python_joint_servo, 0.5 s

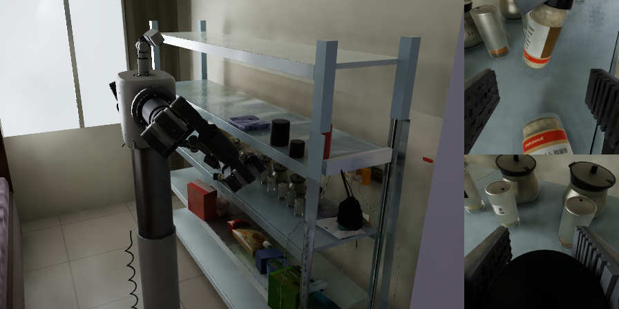R joints -49 102 13 -72 -16 55 64, 532 151 112, 78 43 -46, 49 -87 1, 40. L joints 69 52 123 88 -94 -37 -119, 468 229 80, 52 -75 -41, -83 -56 -4, 58. Camera -287 -1655 904, 35 87 -34, 93 -37 0
right.servo_j([-0.852, 1.772, 0.219, -1.264, -0.273, 0.966, 1.114])
right.gripper.move(0.040)
left.servo_j([1.206, 0.904, 2.151, 1.536, -1.638, -0.650, -2.077])
left.gripper.move(0.058)

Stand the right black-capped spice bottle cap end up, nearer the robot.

right.servo_j([-0.883, 1.835, 0.258, -1.152, -0.315, 0.994, 1.140])
right.gripper.move(0.030)
left.servo_j([1.227, 0.864, 2.133, 1.627, -1.389, -0.694, -2.376])
